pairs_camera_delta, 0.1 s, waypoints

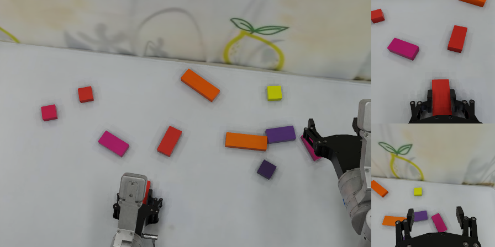R 259 6 865, -1 -60 80, 100 -3 0, 71. L -91 148 1015, 9 -49 87, 99 12 -3, 29. Camera 1023, 0 -33 -94

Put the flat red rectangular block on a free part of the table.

L: position x=+3 y=-2 z=+0 rotation rx=-0.1 ry=+0.2 rz=+0.0 grip=+15
